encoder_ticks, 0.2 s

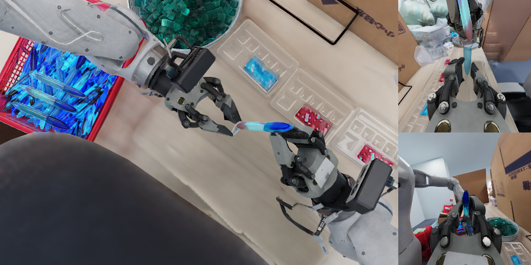R joints -11 -48 -31 -88 -37 -34 -79, 351 -35 335, 6 82 57, 98 7 -19, 14. L joints 5 -46 37 -89 42 -23 52, 339 30 219, 0 -100 -3, -100 0 0, 13. Camera 193 -13 972, 14 10 -98, 60 -80 0
1922,1506,1694,1046,1628,1656,1149,14,2107,1525,2466,1032,2526,1790,2638,13

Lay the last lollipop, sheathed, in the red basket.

1921,1506,1697,1047,1627,1654,1148,0,2087,1545,2466,1007,2529,1782,2605,0
